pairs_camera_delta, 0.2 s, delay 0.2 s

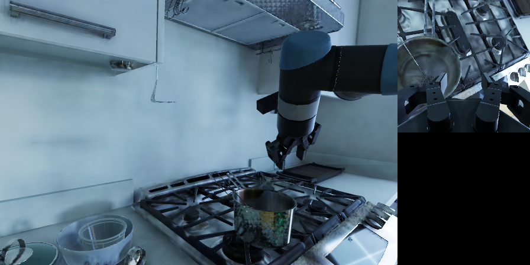R 233 66 559, 19 73 65, 90 -39 18, 52. Camera 371, 4 -100 -8

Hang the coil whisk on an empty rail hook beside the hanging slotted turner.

position x=-27 y=+7 z=+2 rotation rx=+3.6 ry=-1.9 rz=-2.3 grip=+1
